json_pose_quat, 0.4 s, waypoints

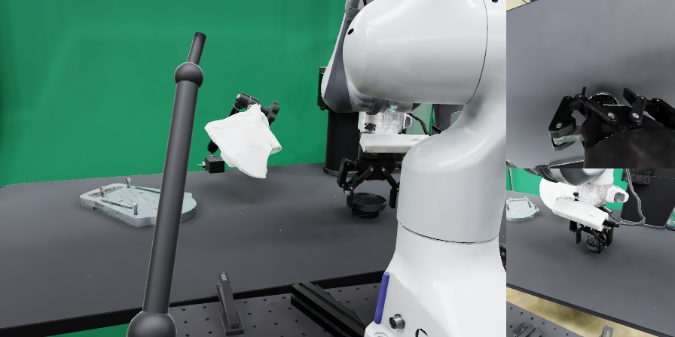R 417 -134 36, 1 1 -100, 19 98 1, 83. Camera -428 332 380, 94 -22 -27, -23 -97 2
{"arm": {"position": [0.417, -0.134, 0.036], "rotation": [0.005, 0.097, 0.995, 0.003], "gripper": 0.083}}

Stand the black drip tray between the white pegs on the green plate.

{"arm": {"position": [0.439, -0.143, 0.021], "rotation": [0.002, 0.095, 0.995, -0.001]}}
